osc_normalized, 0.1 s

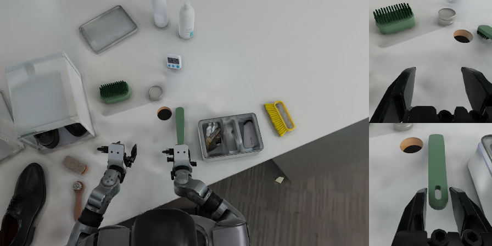R 296 -25 66, 83 2 -55, 1 -100 -1, 26. L 302 162 104, 85 -20 -48, -22 -97 1, 52. Camera 34 -37 1066, 33 0 -94, -4 -100 -1

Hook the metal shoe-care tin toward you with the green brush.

[0.000, 0.005, -0.035, -0.004, 0.011, -0.002, 1.00, 0.000, 0.000, 0.000, 0.000, 0.000, 0.000, -0.27]
